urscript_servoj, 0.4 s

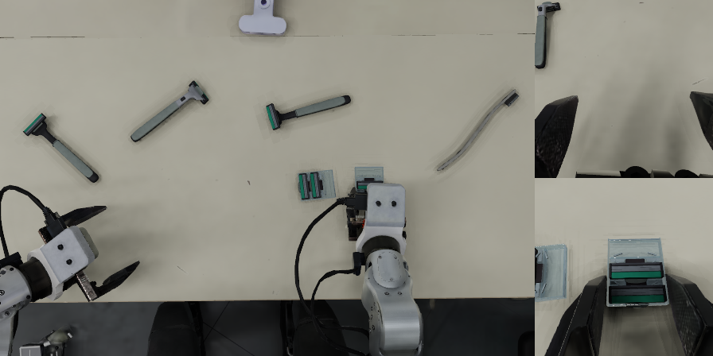R joints -3 -5 -3 -35 9 65 -4, 292 -180 13, 78 -2 -62, -2 -100 0, 42. L joints 11 52 13 -24 -21 20 -56, 228 176 69, 45 -69 -57, -86 -50 -8, 82. Camera 159 -31 852, 19 0 -98, -2 -100 0
servoj([-0.0529, -0.0917, -0.0494, -0.6138, 0.1513, 1.1362, -0.0785]) # right
rq_move(123) # right
servoj([0.1959, 0.9057, 0.2298, -0.4146, -0.3662, 0.3470, -0.9794]) # left
rq_move(0) # left

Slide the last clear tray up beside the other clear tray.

servoj([-0.0545, -0.0923, -0.0484, -0.6142, 0.1538, 1.1417, -0.0710]) # right
rq_move(135) # right
